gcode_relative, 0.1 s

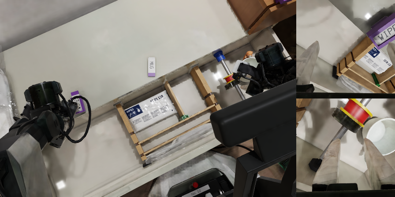R 306 -282 -37, 23 5 -97, 66 -74 12, 34. L 398 311 65, 16 4 -99, 71 -70 9, 98. Camera 251 119 762, 17 -7 -98, -40 -92 0

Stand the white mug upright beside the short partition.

T1 G91 G1 X0.3 Y-11.8 Z-6.1 A-0.3 B-0.4 C1.7 S34.2
T2 G91 G1 X2.4 Y9.5 Z0.6 A0.6 B-0.6 C-2.3 S99.0
